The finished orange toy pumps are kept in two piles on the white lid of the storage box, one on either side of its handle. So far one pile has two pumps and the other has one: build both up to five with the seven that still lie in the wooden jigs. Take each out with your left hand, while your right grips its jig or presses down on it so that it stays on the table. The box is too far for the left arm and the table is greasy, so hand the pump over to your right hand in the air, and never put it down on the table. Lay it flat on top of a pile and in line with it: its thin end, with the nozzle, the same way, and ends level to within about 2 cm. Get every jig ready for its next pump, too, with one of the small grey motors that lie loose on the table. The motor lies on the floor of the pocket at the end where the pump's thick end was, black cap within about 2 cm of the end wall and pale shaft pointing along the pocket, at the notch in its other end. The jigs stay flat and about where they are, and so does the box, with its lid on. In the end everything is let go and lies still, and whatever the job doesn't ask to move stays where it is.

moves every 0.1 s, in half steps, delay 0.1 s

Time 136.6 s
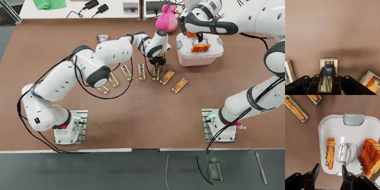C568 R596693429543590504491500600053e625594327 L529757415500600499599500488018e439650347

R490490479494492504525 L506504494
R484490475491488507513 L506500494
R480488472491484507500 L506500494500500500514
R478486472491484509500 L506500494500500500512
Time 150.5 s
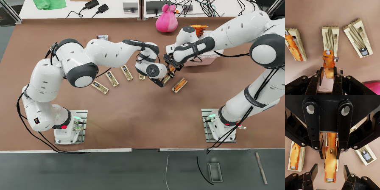C568 R556744400491599489425500566060e618599339 L551739394541579546425501566024e432628338

R502494496
hold
R498504502
R498504504
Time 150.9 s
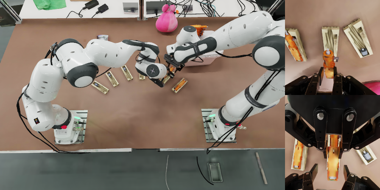C568 R557742400491599490424500565060e619598337 L551739394541579546425501566024e432628338

R498504504
R498504504
R498504504
R496504504
R496504504
R496504504
R496504504
R496504504
R496504504
R496504504
R498504504
R498502502
hold
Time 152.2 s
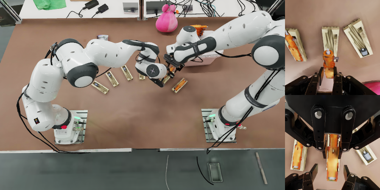C568 R556743400491599489424500566060e619598338 L551739394541579546425501566024e432628338

hold
hold
hold
R500498506500498500460
R497498510498496502460
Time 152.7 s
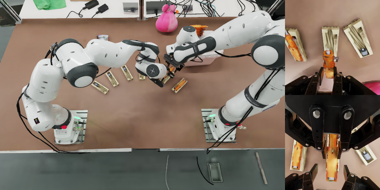C568 R556743400491599489424500565060e618598338 L551739394541579546425501566024e432628338

R499498510498498502460
R502500504498498500460
R502502500498500500471
R500502500500500500477 L504500496
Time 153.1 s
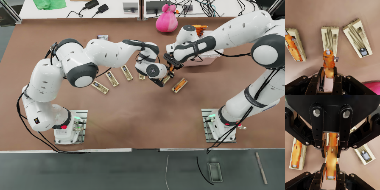C568 R556743401491599489424500565024e618598339 L550739395540579546425501566024e432628338

R500502500500500500477 L504500496500502500521
R500502500500500500477 L504500496500502500521
L502500496500502500521
L502498498500500500513
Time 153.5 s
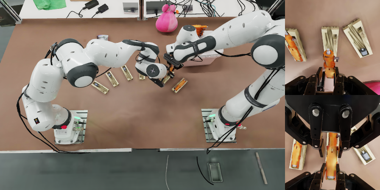C568 R556743401491599489424500565024e618599339 L551739394541579545425501566043e432628338

L491484491
L481468484
L470456478
R502498502 L458450471
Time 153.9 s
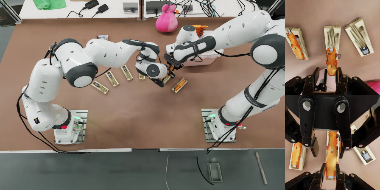C568 R556743401491599489424500565024e618599339 L551736393542579545425502567044e431626337

R506496504500514500490 L431468491496498506500
R511496509500528500490 L407488511491496509500
R523470516500566500490 L360502541483496517500
R534446523500596500490 L323510562476496520500
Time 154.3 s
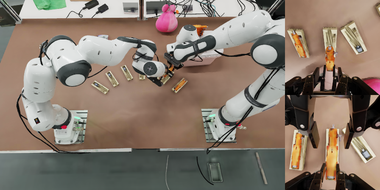C568 R557743402489599489432501573024e619598338 L543732393539581543425501566044e424620337

R544398523502618498490 L300508571474496520518
R554356522504626498490 L292502568474496520518
R561332513504628498490 L297498557475496518517
R564322503502628498490 L304498547476496520505
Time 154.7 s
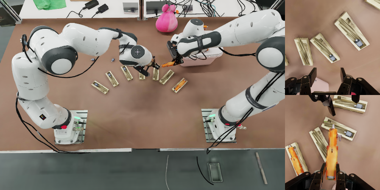C568 R561729410485599497486501599024e623595329 L516733408530590532423503564062e410613344

R566328499502626498490 L308500543476496522500
R566340499500626498490 L310500543476496522500
R568372503500624496490 L314498544476496522500
R567400509500624496490 L316498546478494522500
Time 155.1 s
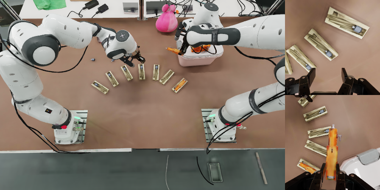C568 R568704413485599506549502587024e628591312 L489733418521595521422503563062e396608347

R565440515500624494490 L318502548478494524500e417484510
R563470519500624494490 L320504548478494524500e408494523
R563492521501624492490 L324522551476494522500
R560502523499624492490 L325544559478494520500
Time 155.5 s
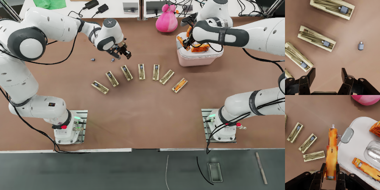C568 R576698416491599512591503541024e628591304 L461733426509599510420502560062e384606349

R560500525500624494490 L351578559481498519500
R558496527500624494490 L382604553481500515500e420578602
R556494530500624494490 L433614539485502509500e438586604
R554492532498624494490 L472614526490502503500
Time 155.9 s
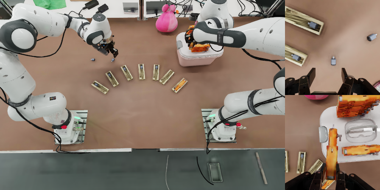C568 R584698419501599514598502478024e626592305 L438744433500600502419499558062e373611357

R552496534498624494490 L501592514
R551498536498624494490 L513572509
R551504538498624496490 L511542511504496502500e475548540
R549508538500624496490 L507522515508496505500e474536528
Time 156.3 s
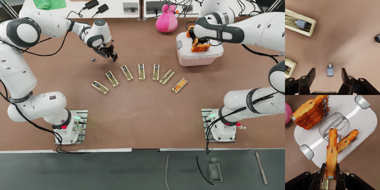C568 R592698423509599509565501424024e624592310 L439756432501600497420503560062e368620367

R545512536500614494490 L503514514506494502500
R542516531498604494490 L497514514504494502500
R530516522498574494490 L491512513502494504500
R521516518500550494490 L491510511502494504500e468530520
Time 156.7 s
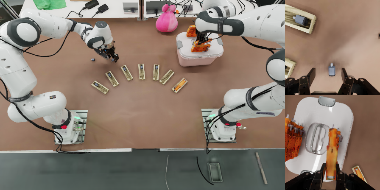C568 R597701427511599502517500401024e625592318 L440757433502600499420502561062e366623369

R511512511500524494490 L491508509502494504500e464532519
R506508504503508492490 L493506510502494504500
R506502502503502492490 L493508510502494502500
R506498502503502492490 L495508508
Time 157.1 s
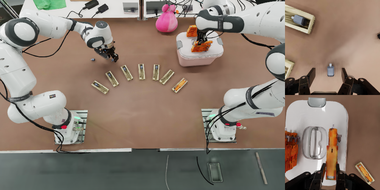C568 R598703428511599500510499400024e626592322 L439757434501600500420501560062e363625370

R508504503503502492490 L500506504e473526514
R510508505503502492490 Le473522512
R510508505505502492490
R510506505505504492490
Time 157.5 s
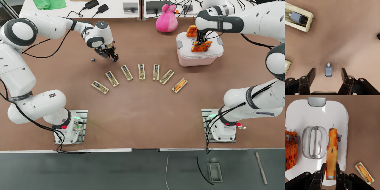C568 R598703427511599499510498401024e626593322 L439758435500600500419500559062e360628372

R508502505505504492490
R508502505505504492490 L496500498e492504501
R508502505505504492490 L498498498e494502502
R508502505505504492490 L498498496
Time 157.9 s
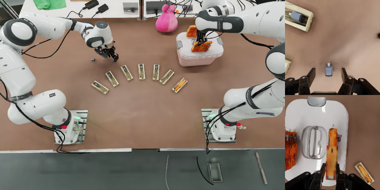C568 R598704428512599499510498401024e626593322 L439758435500600500419500559062e359629372

R506502504504502494490
R504502502
R504502502 L498502496
R504502500 L500502496
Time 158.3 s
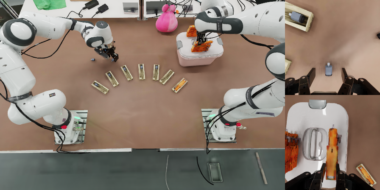C568 R598704428514599501509500400024e626593322 L439758435500600500419500559062e359629372

R504502498
hold
hold
hold
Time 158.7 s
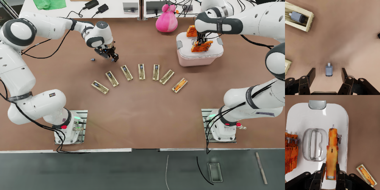C568 R599704428514599501509500400024e626593322 L439758434500600500419500559062e358630373

hold
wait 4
R494500502 L498504502500498500476
R488504505 L498510504500498500476
R490508503 L498514504500498500476
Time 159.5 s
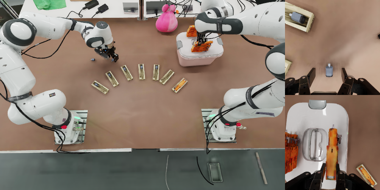C568 R598704428514599501509500400024e626593322 L439758434500600500419500558046e358630373

R494514504 L498516504500500500492
R496518504 L500516502e487522511
R498520504 L500516504e485524513
R496518504 L502510502
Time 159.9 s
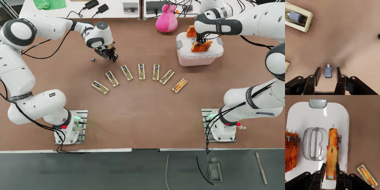C568 R598705428515599502510501400024e626593322 L438760434499600501419499559038e358631373

R496514504 L504506502
R496510504 L504504504498500498462
R496506504 L504502504498500500462
R496506504498502502529 L504500504500500500463
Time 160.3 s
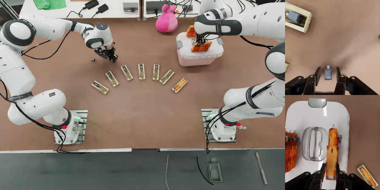C568 R598706428515599502510500400024e626593323 L438760434500600500419500558021e356632374

R496506504498502502529 L504498506500500500479e487518507
R496506504498502502529 L504496506500500500483e483518507
R496504504498502500520 L504496504498498498483
R496488506500500500508 L504476502498498498483
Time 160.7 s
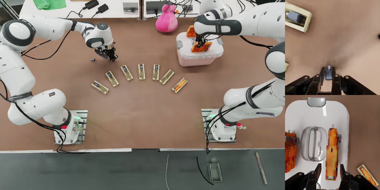C568 R598707428514599501509500400053e626593324 L439760434499600500419499559017e355633374

R496470504 L502458500
R498434502 L508424497
R500404496 L515400493
R503398490 L552408478498502500490e511468483
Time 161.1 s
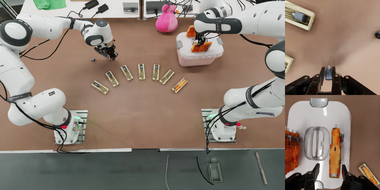C568 R597703431514599502508501400053e626593324 L441752435501600501418501558017e353633373

R503402484 L585426464498504500490e537476495
R500436478 L635464446496504498490
R498466474496496504500 L671494437494504496490
R496486472496496504500 L692510433492504495490
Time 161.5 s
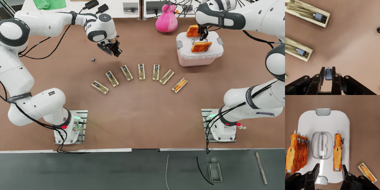C568 R598693432516599503507502400053e626593322 L456742431503600503420501560017e358632374

R496492472494496506500 L697516437490504495490
R496492472494496506500 L691516443490502495490
R496492472494496506500 L684516450490502495490
R496492474496496504500 L680514452490502493490
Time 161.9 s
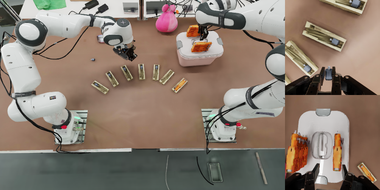C568 R598693432516599503507502400053e626592321 L485743421506600502422504562017e375637378

R496492474496496504500 L678512452492502493490
R500492478 L680510450492502493490
R501490482 L682510450492502495490
R505492486 L684510450492502495490
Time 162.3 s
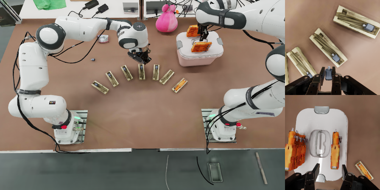C568 R597692430514599501509499400053e626592320 L511743414510599500423508563017e394645378

R503496492 L689510448494504496490e666566449
R502500496 L691518449494504494490e672576433
L691522449494504494490
R500502504 L674526453494506494490
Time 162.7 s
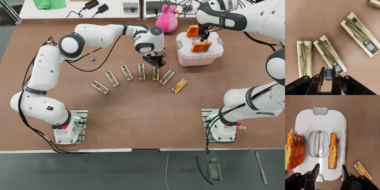C568 R598691428515599501509500400053e625592318 L537745407513599500423510563017e416656372

R498502506 L658530458494508494490
R498502506 L612532473494508494490
R498502506 L575530484494506496490
R498502506 L539518495496506496490
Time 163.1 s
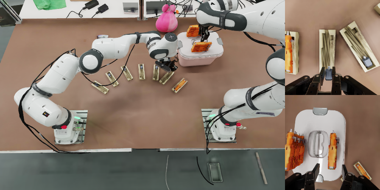C568 R598692428515599501509500400053e625592318 L554752402513599498424511564018e433668361

R498502506 L518502499496506496490
R498502506 L512488497498508494490
R498502506 L515480493498508494490
R498502506 L517484487498510494490
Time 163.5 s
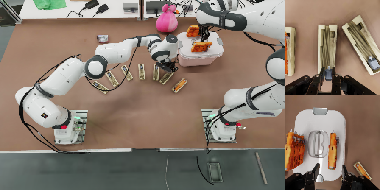C568 R598692428515599501509500400053e625592318 L554755404513599498422512562018e436673357

R498502506 L519490481498510494490
R498502506 L522490480498510494490
R498502506 L522488480498510494490
R498502504 L522486480498510494490
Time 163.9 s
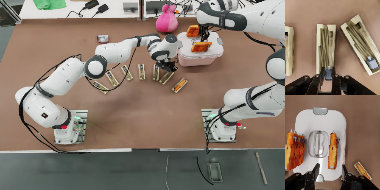C568 R598692428515599501509500400053e625592318 L554756404513599497422512562018e436673358

L523484482500510494490
L523482482500510494490
L523482482500510494490
L521484484500508496490
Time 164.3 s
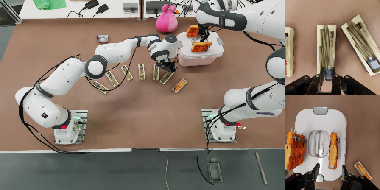C568 R597692428514599501509500400053e625592318 L555756403514599496424513563018e436673357

L513484489502506498490
L508486497
L504490502
L500496504
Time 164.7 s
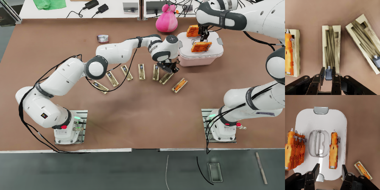C568 R597692429514599501509500400053e625592318 L557754401515599497426514566018e437672356

L498502504
L498504502
L498504500
hold
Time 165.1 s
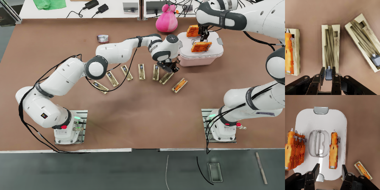C568 R597692429514599501509500400053e625592318 L557754402515599497426513566018e437672356

hold
R500500494498500500500 L496508496
R499500492498498502500 L495512492
R496500480498492502500 L494516494
R492500469496488504500 L496518494
R491500459494484506526 L496516496
R492498451494482506526 L498512496
R494496447496482504525 L498508498
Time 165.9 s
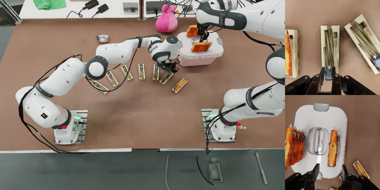C568 R595693427511599499515497401065e625592318 L556755401514599497426513566018e437673356

R496492444498482504513 L498506498
R498492442498484504500 L498504498498498498514
R500490442498484504500 L498506498498498498512
R502492442500484504500 L498504498498498498512
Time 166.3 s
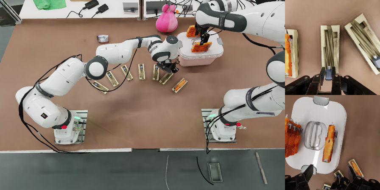C568 R593693422509600498523496403078e625592314 L556755401515599497426513566024e436673357

R502492444500482504500 L498504496498498498505
R500494444500482506500 L498492496
R500494444500482506500 L500478494
R500494446500484506500 L500452494
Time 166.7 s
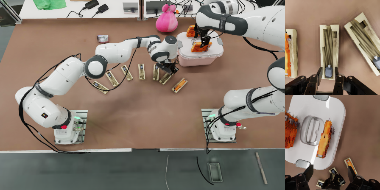C568 R592693416507600497531495405078e624592309 L556756401516599496426515565029e435672358

R500494446500484506500 L500426494
R500494446498484506500 L507434483510500497540
R500494446498484506500 L510452471516500495540
R500494446500482506500 L529478440533502485540
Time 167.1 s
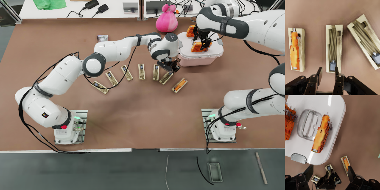C568 R590693411504600495538494408078e624592305 L559748399520598498426517565043e434667359

R500494446500482506500 L542498421550502478531
R500494444499484508500 L548504401560504473519
R500492444499484508500 L547500391564504471506
R500492444499484508500 L543488407562504475500
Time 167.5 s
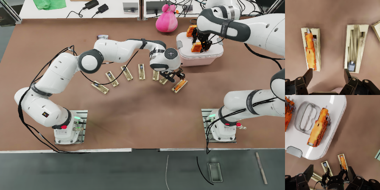C568 R589693406502600494545494411078e624592301 L569750385535591520429512569074e433659359

R500494446499484508500 L542476425558502476500e542432419
R498496446499484508500 L535464459545502483500e538446429
R498496446501484508500 L529458484535500487500
R498516446501484508500 L519462510523500492500
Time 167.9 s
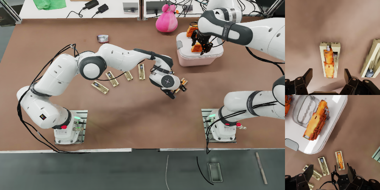C568 R587693401499600492552494415078e625593297 L573752372543582538430504571074e437653352

R500534446501482508500 L512472523514500495500
R500578448501482508500 L510500525510502497500
R500614452503484510500 L510520521508502497500
R500642454503484510500 L515524513508502497500
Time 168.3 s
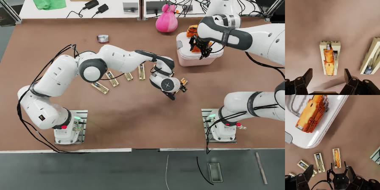C568 R586701395496600491559495420078e626593295 L572753375542581540430502571074e438652350

R500656454501484508500 L520524506506502494500
R495658456499484508500 L526506504508502495500
R489656459497484510500 L530488506508502495500
R489652465497486510500 L531476508511502493500
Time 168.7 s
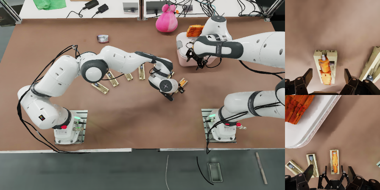C568 R586723389494599491565498424078e626592302 L570759374542582539430502571074e438654351

R488650469497486510500 L533472511511502493500
R490638475497490508500 L533472511511502493500
R492626479498492506500 L533472511511500493500
R491614485500496504500 L531472510511500493500
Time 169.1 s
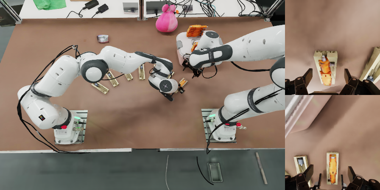C568 R585741386491599490568499427078e625592316 L570758374542582539430502571074e438654351

R493608487 L531474510511500493500
R495586490 L528478506508500495500
R499566490 L520488504506500496500
R502536494 L512496503
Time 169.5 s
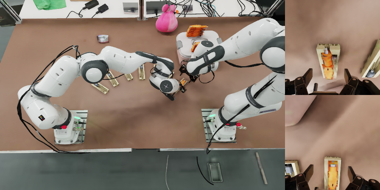C568 R583758384489599489570500428078e624596334 L574755375545579542431502572074e439655350

R504514500 L504504504
R504502502 L498508504
R504500502 L496508504
R504500500 L496504504
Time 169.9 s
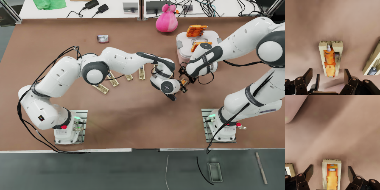C568 R583760384489599489569500428078e624598339 L575755375545579543430501572074e439655349

R506500498
R506500498
R506500498
R504500496
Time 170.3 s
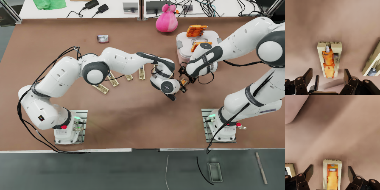C568 R583760384489599489570500428078e624598339 L575755376545579543430501571074e439656349

R504500496
R506500494
R506500494
R506498496
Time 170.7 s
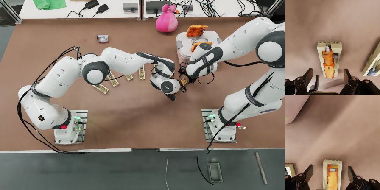C568 R583760384490599490570500428078e623598339 L575755376545579543430501571074e439656349

R504496498
R502496500
R502496502
R502496502
R502496502
R502496502
R502496502
R502496500
hold
